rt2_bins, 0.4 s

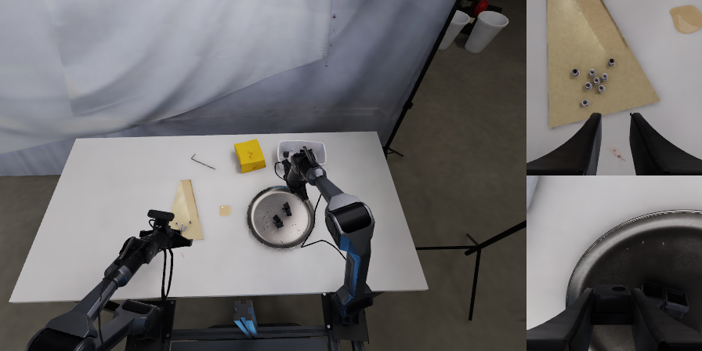R 410 -180 96, 17 6 -98, -91 -37 -18, 26. L 243 231 120, 51 -14 -85, -25 -97 0, 20. Camera -117 -44 1026, 53 -3 -85, -6 -100 0

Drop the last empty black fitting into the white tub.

0 163 110 132 135 108 110 255 128 128 128 128 128 128 201
